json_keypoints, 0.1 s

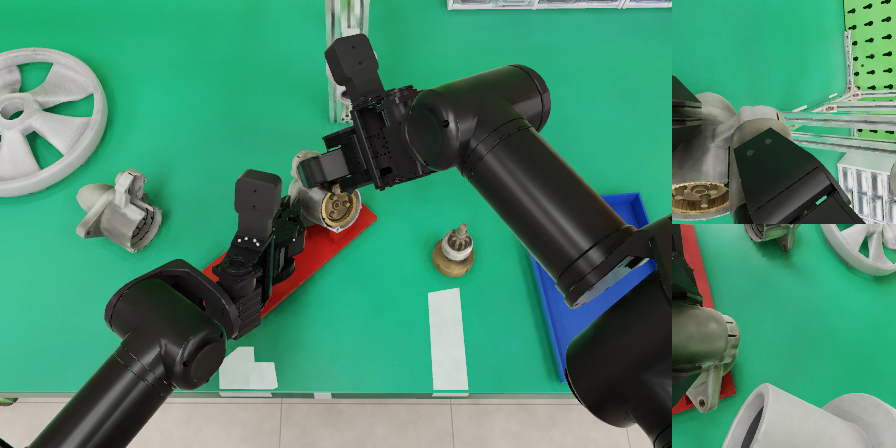R 619 48 147, 31 50 -81, 52 -80 -29, 50. L 594 95 83, 85 -19 -50, -22 -98 0, 8. Camera 155 3 885, 46 3 -89, 2 -100 -2
{"right": {"points": [581.5, -11.5, 244.2, 601.0, 76.1, 157.2, 637.5, 20.2, 137.1]}, "left": {"points": [492.9, 118.4, 142.6, 591.2, 81.3, 82.8, 597.5, 109.0, 82.7]}}

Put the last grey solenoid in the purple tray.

{"right": {"points": [579.4, -13.1, 248.7, 609.9, 58.0, 155.9, 624.7, 35.3, 147.7]}, "left": {"points": [491.4, 119.7, 139.9, 589.2, 83.9, 78.8, 595.2, 110.4, 78.8]}}
